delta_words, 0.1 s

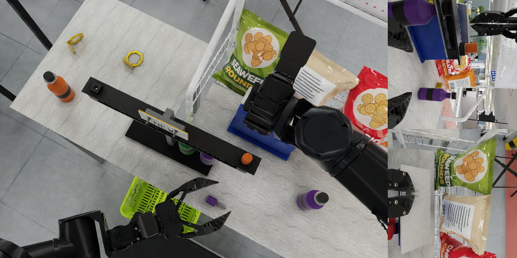R 163 759 265, 18 93 32, 88 -1 -47, 6. L 73 866 70, 92 12 37, 37 0 -93, 73. Camera 975, 0 96 26, 100 0 0

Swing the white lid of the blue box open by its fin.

R right 13 up 12 away 23 tipnear 2 cw 1 tipleft 1 close 5 L right 0 tipaway 0 open 1
